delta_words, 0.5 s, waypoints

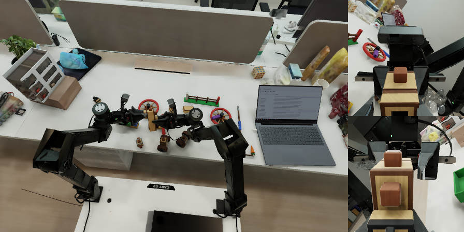R -72 725 418, -99 -10 -8, -13 63 77, 31. L -113 700 437, 99 -1 15, 11 -63 -77, 41. Camera 888, 2 85 52, 100 -2 0

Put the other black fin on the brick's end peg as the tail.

R right 1 down 6 away 5 tipaway 3 cw 1 tipright 1 close 31 L left 15 down 1 near 2 tipaway 0 open 1
